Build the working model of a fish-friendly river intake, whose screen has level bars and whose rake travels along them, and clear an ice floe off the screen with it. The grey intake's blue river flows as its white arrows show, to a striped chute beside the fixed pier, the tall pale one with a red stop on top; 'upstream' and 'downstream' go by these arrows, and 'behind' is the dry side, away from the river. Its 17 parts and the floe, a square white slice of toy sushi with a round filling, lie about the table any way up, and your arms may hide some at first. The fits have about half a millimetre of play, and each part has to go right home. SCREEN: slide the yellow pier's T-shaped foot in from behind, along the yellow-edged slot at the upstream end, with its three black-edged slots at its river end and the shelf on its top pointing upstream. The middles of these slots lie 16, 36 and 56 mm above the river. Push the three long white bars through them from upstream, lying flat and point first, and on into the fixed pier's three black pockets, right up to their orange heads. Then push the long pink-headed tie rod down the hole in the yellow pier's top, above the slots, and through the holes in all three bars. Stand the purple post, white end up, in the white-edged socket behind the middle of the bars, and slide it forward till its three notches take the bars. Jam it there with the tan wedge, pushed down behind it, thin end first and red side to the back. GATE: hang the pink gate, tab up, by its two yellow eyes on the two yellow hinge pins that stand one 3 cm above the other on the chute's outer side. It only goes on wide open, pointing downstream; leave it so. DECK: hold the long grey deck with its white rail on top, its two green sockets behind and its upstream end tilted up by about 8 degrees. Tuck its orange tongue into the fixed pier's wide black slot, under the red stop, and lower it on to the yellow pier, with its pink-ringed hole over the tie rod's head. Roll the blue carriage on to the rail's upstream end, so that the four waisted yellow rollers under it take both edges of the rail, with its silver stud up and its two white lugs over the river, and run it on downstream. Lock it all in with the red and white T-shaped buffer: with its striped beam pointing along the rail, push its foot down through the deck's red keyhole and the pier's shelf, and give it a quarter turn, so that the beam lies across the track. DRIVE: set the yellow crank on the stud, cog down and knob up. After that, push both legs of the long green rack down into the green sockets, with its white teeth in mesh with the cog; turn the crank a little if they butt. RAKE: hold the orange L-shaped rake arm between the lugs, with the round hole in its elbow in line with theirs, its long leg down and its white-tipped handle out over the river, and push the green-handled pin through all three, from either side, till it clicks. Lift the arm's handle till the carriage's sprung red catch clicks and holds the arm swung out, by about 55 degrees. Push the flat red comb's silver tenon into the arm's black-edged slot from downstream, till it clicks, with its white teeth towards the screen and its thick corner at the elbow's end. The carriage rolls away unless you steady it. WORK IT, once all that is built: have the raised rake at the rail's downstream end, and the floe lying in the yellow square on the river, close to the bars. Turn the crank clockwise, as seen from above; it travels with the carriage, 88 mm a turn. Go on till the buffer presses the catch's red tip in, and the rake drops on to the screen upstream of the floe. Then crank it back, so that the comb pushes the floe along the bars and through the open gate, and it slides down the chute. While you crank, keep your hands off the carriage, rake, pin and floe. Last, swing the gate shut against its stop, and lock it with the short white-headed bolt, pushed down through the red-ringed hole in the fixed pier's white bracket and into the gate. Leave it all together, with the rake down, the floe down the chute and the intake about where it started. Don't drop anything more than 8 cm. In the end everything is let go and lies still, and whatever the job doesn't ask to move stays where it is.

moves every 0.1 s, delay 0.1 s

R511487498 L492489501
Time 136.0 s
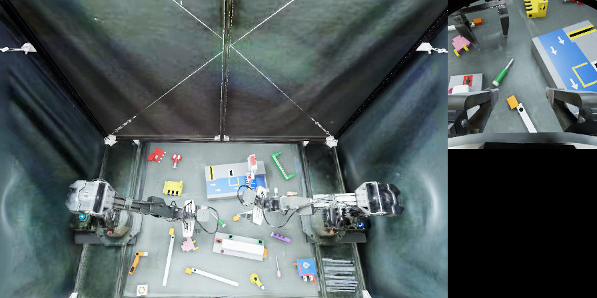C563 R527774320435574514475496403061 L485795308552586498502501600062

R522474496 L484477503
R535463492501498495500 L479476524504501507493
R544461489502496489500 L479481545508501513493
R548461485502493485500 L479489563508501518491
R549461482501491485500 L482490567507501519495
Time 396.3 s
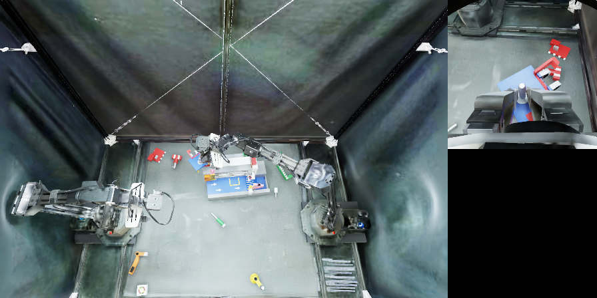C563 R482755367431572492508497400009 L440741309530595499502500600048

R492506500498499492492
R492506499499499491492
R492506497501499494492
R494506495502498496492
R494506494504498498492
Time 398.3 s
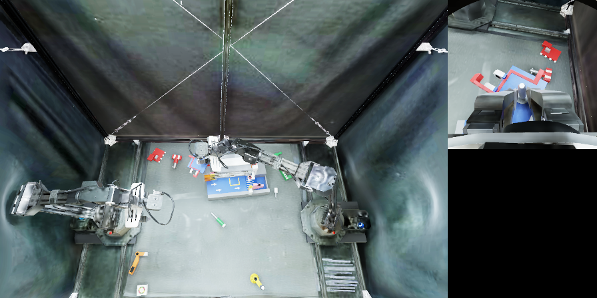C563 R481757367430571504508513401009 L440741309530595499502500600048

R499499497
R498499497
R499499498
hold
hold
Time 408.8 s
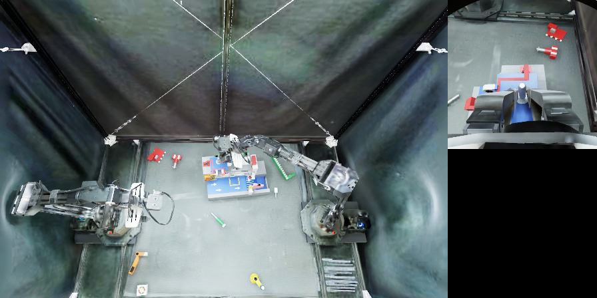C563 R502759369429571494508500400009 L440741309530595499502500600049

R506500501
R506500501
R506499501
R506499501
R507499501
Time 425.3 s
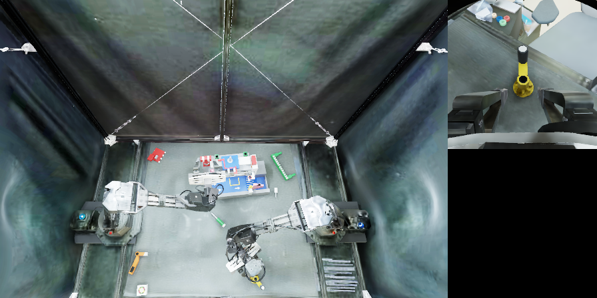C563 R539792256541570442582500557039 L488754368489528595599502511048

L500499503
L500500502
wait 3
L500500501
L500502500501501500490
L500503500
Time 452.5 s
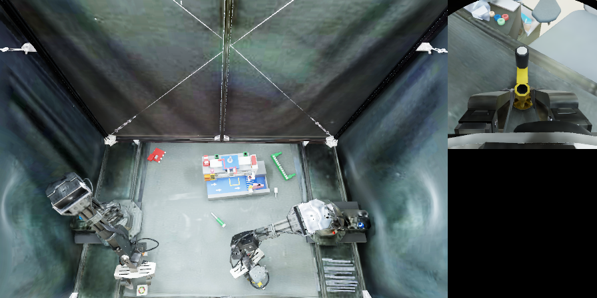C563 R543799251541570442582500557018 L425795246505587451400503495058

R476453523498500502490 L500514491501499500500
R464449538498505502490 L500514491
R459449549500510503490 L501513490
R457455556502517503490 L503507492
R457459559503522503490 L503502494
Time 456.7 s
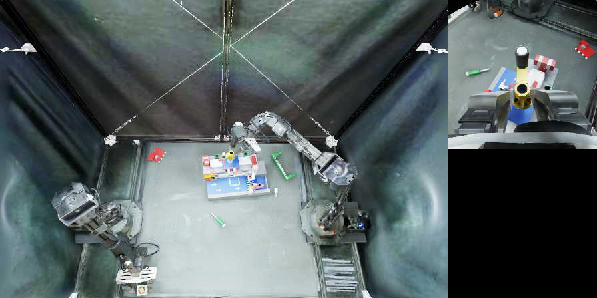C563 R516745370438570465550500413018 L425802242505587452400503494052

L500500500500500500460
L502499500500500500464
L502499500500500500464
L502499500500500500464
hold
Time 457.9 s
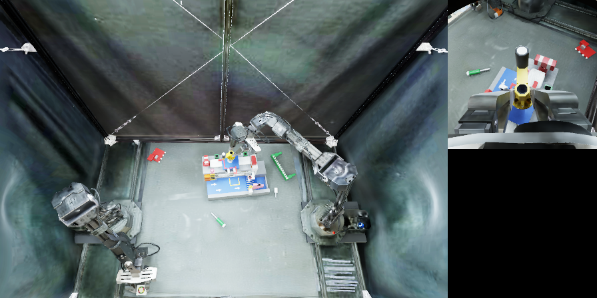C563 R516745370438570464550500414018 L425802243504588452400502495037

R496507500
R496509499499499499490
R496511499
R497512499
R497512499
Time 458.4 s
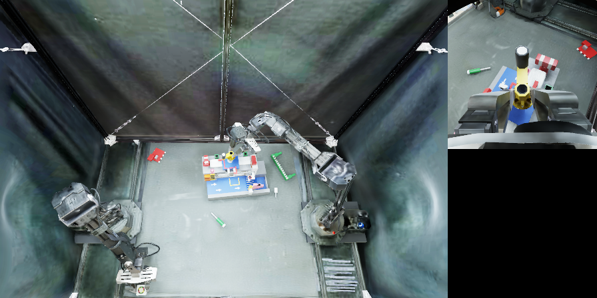C563 R516746370438570463551500414018 L425802243504588452400502495037

R497512498
R497513498
R497512498
R497513497
R497514497
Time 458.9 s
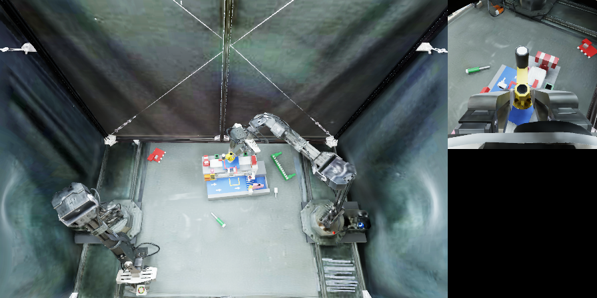C563 R516749370438570463551500414018 L425802243504588452400502495037

R497514497
R497514497
R497514497
R497514497
R496513497
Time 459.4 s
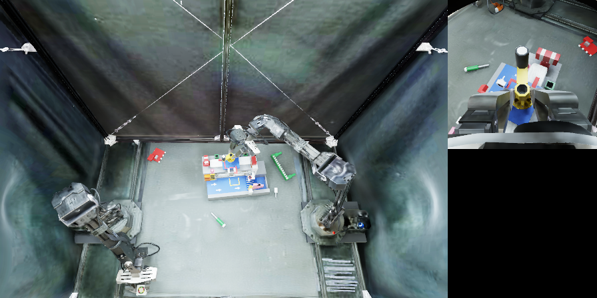C563 R516751370438570464551500414018 L425802243504588452400502495037

R496513497
R497513497
R497514496
R497513496
R497513497
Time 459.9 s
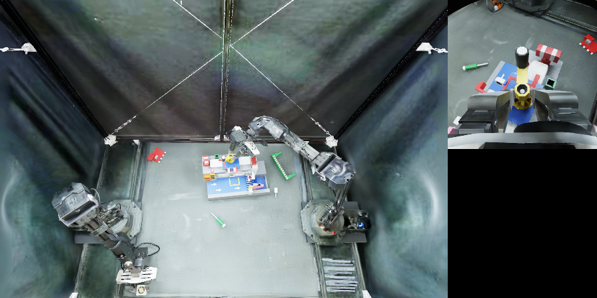C563 R516754371438570464551500414018 L425802243504588452400502495037

R497514496
R498513498
R499511500
R499509500
R499508499
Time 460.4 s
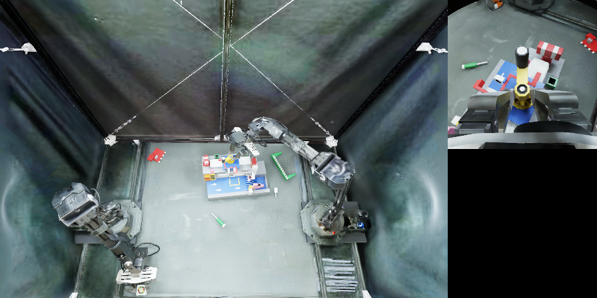C563 R516756370438570463551500414018 L425802243504588452400502495037

R498507499
R498507499
R498507499
R498507499
R499505499
R500505500
R500500500
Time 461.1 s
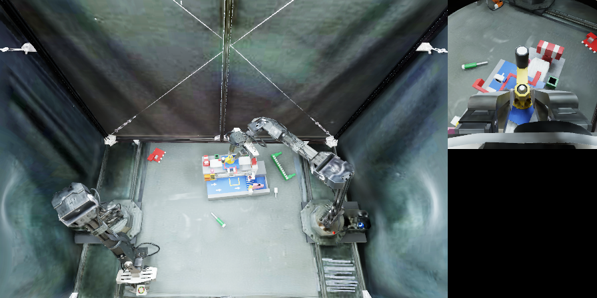C563 R516757370438569463551499414018 L425802243504588452400502495037

R500500500
hold
hold
hold
R499501500500500500514
R500500500500501500512
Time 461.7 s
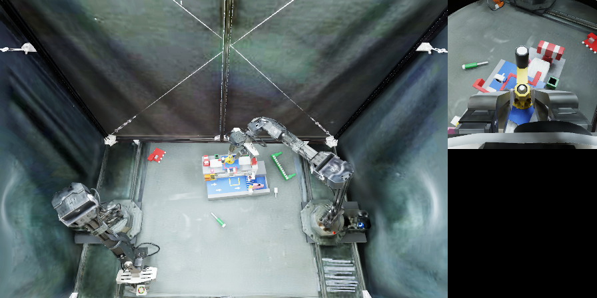C563 R516757370439569462552499415019 L425802243504588452400502495037

R500500500500500500510
hold
R499498499
R499498499
R505491503 L500496501
R512484507 L500492502
R517476512 L499483506
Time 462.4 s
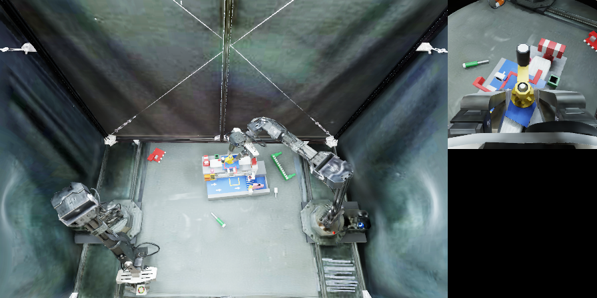C563 R516757370440570461553498415028 L425801243504588452400502495037

R521469518 L500477508
R529458524502502502500 L503467512500505497490
R535450528502501503500 L507460514500509495490
R541463530499509496500 L521465511503519489490
R545481528495517488500 L533475507506527483490
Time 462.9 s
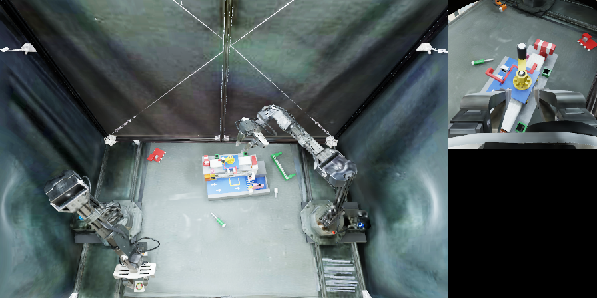C563 R527746378440570461551496414028 L426789247504588452400505502037

R540503520492524482500 L542483505509531481490
R534516514492526480500 L544488506510532481490
R531528510492528480500 L546491509511533482490
R531535507492529479500 L548492511511533482490
R531535505493528480500 L550494515512532483490
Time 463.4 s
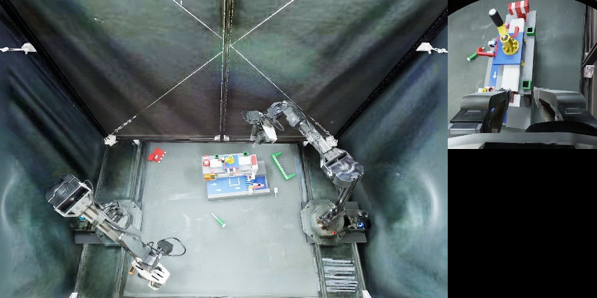C563 R541751385449581472512474404028 L445782250506592461417527550037

R530534504495526482500 L552494517513532484490
R529532501497523484500 L553495522514533485490
R528530501498522485500 L554495525514534486490
R528528499499522485500 L554496530515534488490
R529530498499522485500 L555496533516533489490
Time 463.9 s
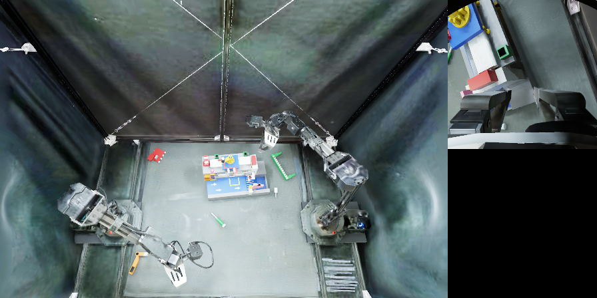C563 R553766385463591481468469411028 L467780258510596475461527588037

R534534495500524483500 L555496537516533491490
R539539492500527482500 L555496540516534492490
R544541489502528481500 L554496545517534493490
R546542487504528481500 L554496549518533495490
R543536486505524483500 L552496553518533497490
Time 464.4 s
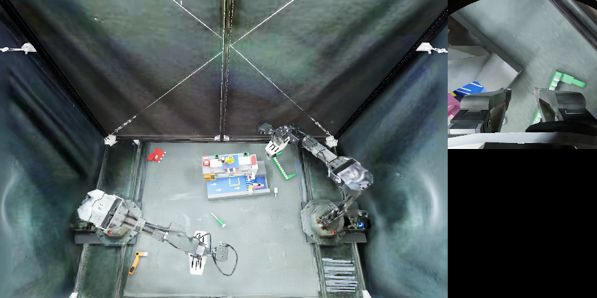C563 R568782382483598492427482435028 L490780273511599493515506599037

R539531486505521485500 L550496557518533499490
R531523489505515489500 L547495560518532501490
R524518490504511492500 L545494563519532503490
R514510494503505495500 L541493565518531505490
R508504497502501497500 L538493566518530507490
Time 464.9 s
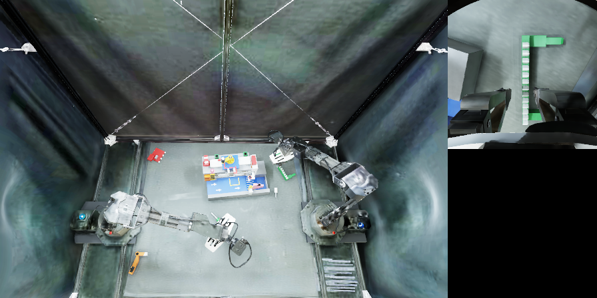C563 R581794377499600500409499458028 L508782297508599514564484575037

R504501499 L533492569517528509490
R503500499 L530492571517527510490
R503500499 L524491569516525512490
R502500499 L520491567515523513490
L514490562513521513490
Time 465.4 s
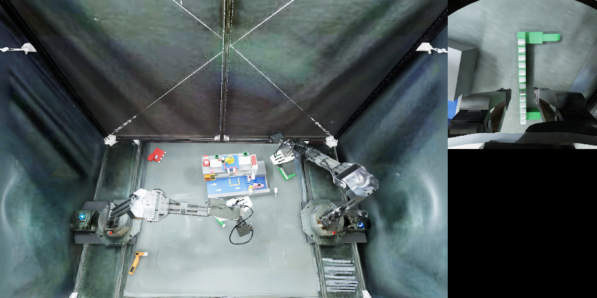C563 R582794377500600501409501459028 L519783327499594535592487536037

L511490559512519513490
L508491549509514510490
L506494540507511508490
L503500526504506504490
L502504518502503500490
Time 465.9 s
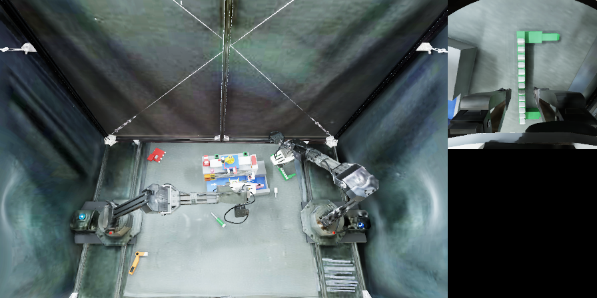C563 R582794377501600501409501458028 L521785349491588547599504512037

L503500509
L502496504
L501494500
L501493500
L501493500
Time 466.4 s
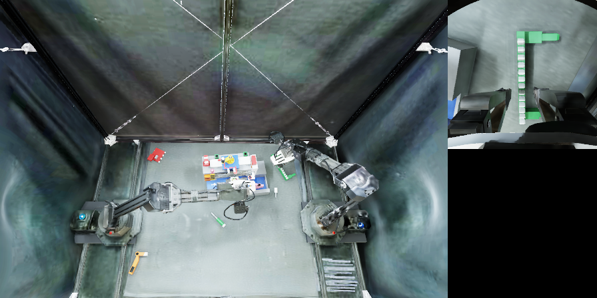C563 R582794377501600501409501458028 L522787352492587548599504511037

L501493500
L501492499
L501493499
L501493499
L501493499
L502493499
L501496499
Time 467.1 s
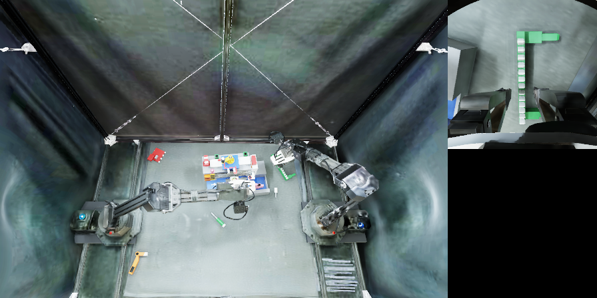C563 R582794377501600501409501458028 L521787352492587548599504510037

L501498499
hold
L500498500
hold
hold
hold
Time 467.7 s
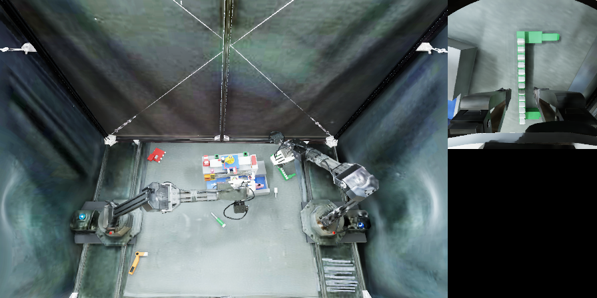C563 R582794377501600501409501458028 L522786352493587548599503510037

hold
L501503500500499500490
L500505502499498499490
L500507503
L500509505
L499510505
L498511505
L497512504
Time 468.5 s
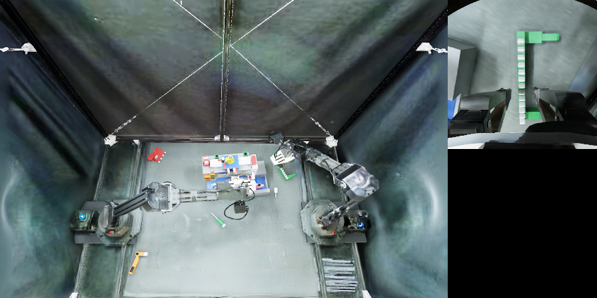C563 R582794377501600501409501458028 L522786352494587548600501510037

L497513504
L497514505
L497515504
L496515504
L496514504500499503490
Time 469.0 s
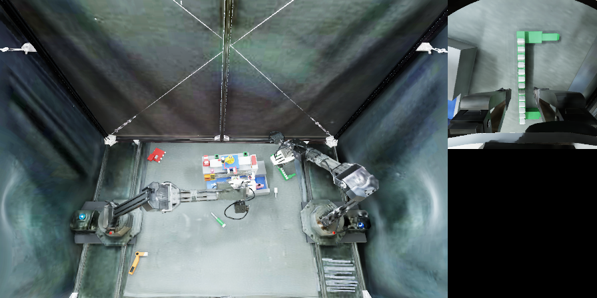C563 R582794377501600501409501458028 L523787353495588548600500510037

L496513505500499503490
L496512504500499503490
L496512504
L497509503
L500500500500500500490
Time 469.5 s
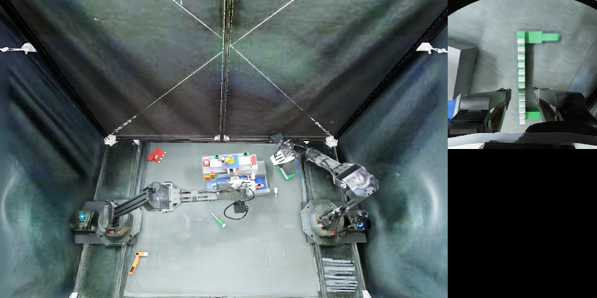C563 R582794377501600501409501458028 L522789353494587548599502510037

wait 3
L500499501
L501498501
L501498502499499500490
L500498503
L499498503
L499500502
hold
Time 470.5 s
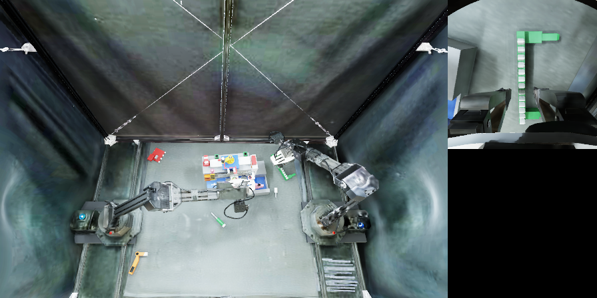C563 R582794377501600501409501458028 L522789354492588548599502511037

hold
L500500500
L500500500
L500498500
hold
R501503499 L500498499
R501506499
R501509500
R501511499
R501513499
R502513499
R502513498
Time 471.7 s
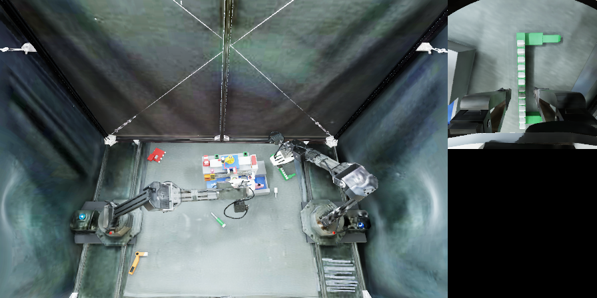C563 R582796377500600503409501458028 L522789354493588548599502511037

R502513498
R502513498
R502514498
R502514498
R502513498
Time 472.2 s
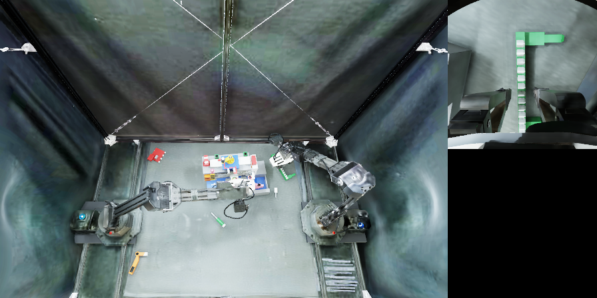C563 R582800377500600503409501459028 L522789354493588547599502511037

R502510498
R502507498
R502506498
R502505498
R502503498
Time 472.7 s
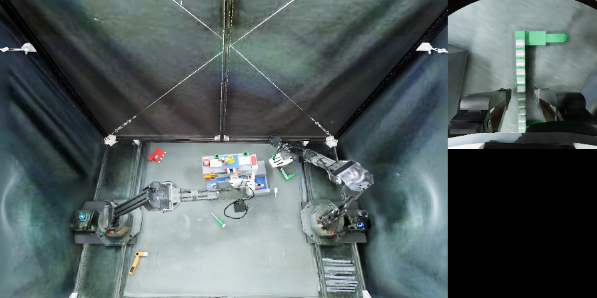C563 R582802377500600502409501459028 L522789354493588547599502511037

R501502499
hold
hold
hold
hold
R501500500500500501472
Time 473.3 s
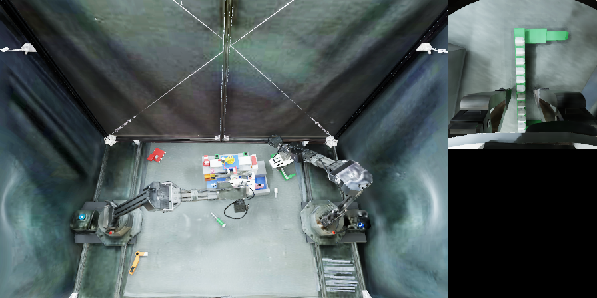C563 R582803376501600501409501458028 L522789354493588547599502511037

R500500501500500501472
R500500501500500501483
R501500500500500500490
R502500500500500500490
R501500500500500500490
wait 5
L500501500500500500514
L500501500500500501512
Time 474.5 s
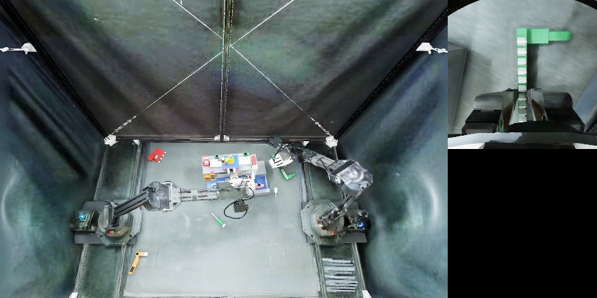C563 R582803376500600501409501458010 L522789354493588547599502511037

L500501500500500500511
hold
hold
hold
L501490494
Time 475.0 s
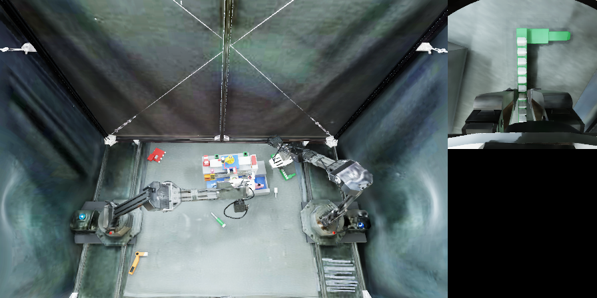C563 R582803376500600501409501458010 L522789354493588547599502511048

L501480489
L503469486
L505464482
L505461482
L505458483
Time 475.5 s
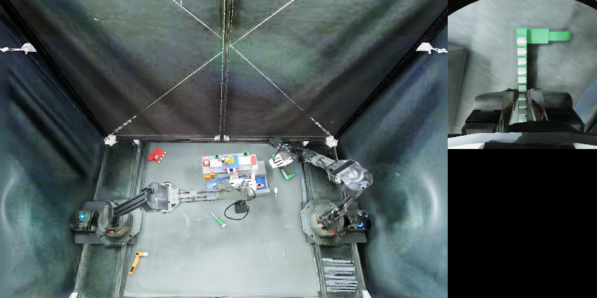C563 R582803376500600501409501458010 L522780350492588547599503512048

L503460485498497494494
L500462487495493490494
L498468491494490487495
L497473494493489487500
L496480497493490488500
